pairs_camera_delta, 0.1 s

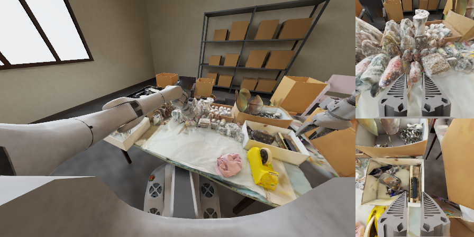R 711 97 557, 11 66 75, 91 23 -33, 49. L 127 8 856, 34 35 87, 83 32 -45, 54. Base. Camera 587, -1 -81 -58

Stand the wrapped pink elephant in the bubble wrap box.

R: position x=+0 y=+0 z=+0 grip=+2 | L: position x=+1 y=+1 z=+4 rotation rx=+0.0 ry=+0.0 rz=+0.1 grip=+1 | base forward=+0 left=+0 turn_left=+0.0
